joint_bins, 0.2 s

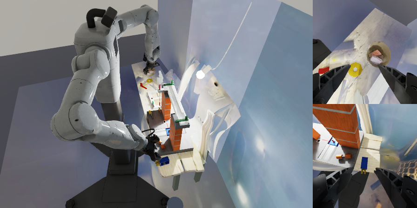R joints -71 -2 10 -118 70 3 -17, 270 -305 131, 51 21 -84, 39 -92 1, 60. L joints -7 -49 104 -82 80 -13 3, 198 561 77, -16 32 -93, 61 77 16, 75. Camera 272 -894 1058, -1 73 -69, 100 1 0

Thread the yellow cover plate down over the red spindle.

128 128 128 128 128 128 128 194 114 153 128 116 114 146 118 244
